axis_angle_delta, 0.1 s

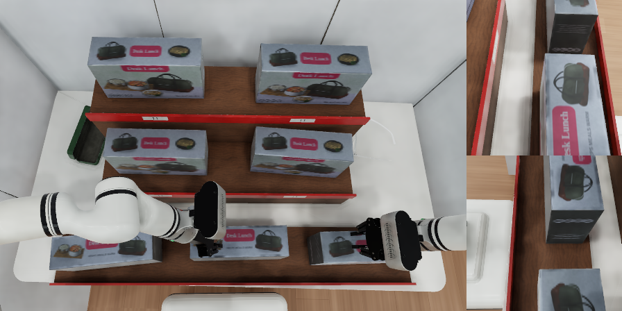R 240 -302 187, 4 35 -94, 100 1 5, 23. L 242 27 192, -5 -42 -91, -100 -2 6, 24. Camera 161 13 955, 35 -3 -94, 0 -100 3

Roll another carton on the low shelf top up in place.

right position: 0.3 3.4 -0.2; rotation: 0.62 0.50 0.60 0.8; gripper: 2.4
left position: 0.1 2.6 -0.2; rotation: 0.79 0.23 0.56 0.8; gripper: 2.3
